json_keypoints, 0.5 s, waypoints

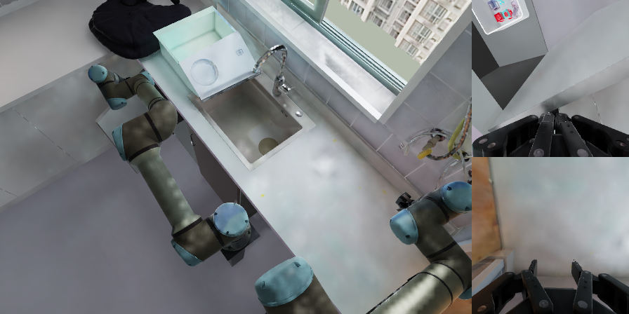R 470 -141 944, 17 0 -99, 0 100 0, 60. L 12 1163 650, 29 37 -88, -93 31 -18, 1. Camera -132 8 1928, 26 34 -91, 80 -60 0
{"right": {"points": [449.4, -140.5, 1062.1, 469.8, -181.1, 944.0, 469.6, -100.7, 943.7]}, "left": {"points": [-23.5, 1118.1, 756.1, 2.0, 1166.0, 648.6, 21.4, 1159.6, 652.3]}}

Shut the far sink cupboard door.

{"right": {"points": [449.4, -140.6, 1062.2, 469.9, -181.1, 944.1, 469.6, -101.2, 943.7]}, "left": {"points": [-28.0, 1092.5, 757.9, 4.9, 1136.7, 650.8, 22.7, 1127.8, 654.5]}}
